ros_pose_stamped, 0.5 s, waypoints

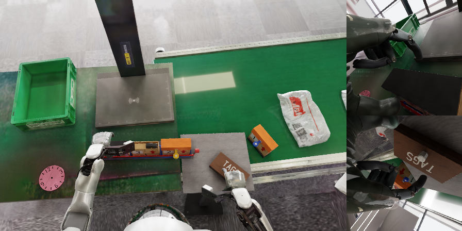R 287 -281 96, 3 -8 -100, 99 12 2, 88, tips 23 95 127, 21 197 117, 2 108 56, -15 114 66, -36 110 60. L 474 260 145, 0 0 -100, -100 1 0, 71, tips 22 -101 130, 23 -184 125, 2 -109 60, -15 -115 69, -37 -114 64. Camera 73 -34 1300, 43 -1 -90, -3 -100 -1
right_pose: {position: {x: 0.2873, y: -0.2814, z: 0.0956}, orientation: {x: 0.662, y: 0.749, z: -0.020, w: 0.038}}
right_gripper: {position: 0.0880}
right_thumb: {thumb_x: 0.0230, thumb_y: 0.0953, thumb_z: 0.1273}
right_index: {index_x: 0.0212, index_y: 0.1971, index_z: 0.1171}
right_middle: {middle_x: 0.0018, middle_y: 0.1076, middle_z: 0.0562}
right_ring: {ring_x: -0.0149, ring_y: 0.1143, ring_z: 0.0657}
right_little: {little_x: -0.0360, little_y: 0.1099, little_z: 0.0604}
left_pose: {position: {x: 0.4739, y: 0.2603, z: 0.1451}, orientation: {x: 0.703, y: -0.711, z: 0.001, w: 0.001}}
left_gripper: {position: 0.0711}
left_thumb: {thumb_x: 0.0220, thumb_y: -0.1012, thumb_z: 0.1298}
left_index: {index_x: 0.0226, index_y: -0.1844, index_z: 0.1255}
left_middle: {middle_x: 0.0017, middle_y: -0.1091, middle_z: 0.0602}
left_ring: {ring_x: -0.0148, ring_y: -0.1149, ring_z: 0.0687}
left_little: {little_x: -0.0369, little_y: -0.1143, little_z: 0.0644}

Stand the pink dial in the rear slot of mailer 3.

right_pose: {position: {x: 0.2872, y: -0.2814, z: 0.0955}, orientation: {x: 0.662, y: 0.748, z: -0.019, w: 0.039}}
right_gripper: {position: 0.0907}
right_index: {index_x: 0.0213, index_y: 0.1963, index_z: 0.1174}
left_pose: {position: {x: 0.4733, y: 0.2660, z: 0.1855}, orientation: {x: 0.703, y: -0.712, z: 0.005, w: 0.001}}
left_gripper: {position: 0.0754}
left_thumb: {thumb_x: 0.0219, thumb_y: -0.1019, thumb_z: 0.1295}
left_index: {index_x: 0.0226, index_y: -0.1842, index_z: 0.1255}
left_middle: {middle_x: 0.0017, middle_y: -0.1091, middle_z: 0.0601}
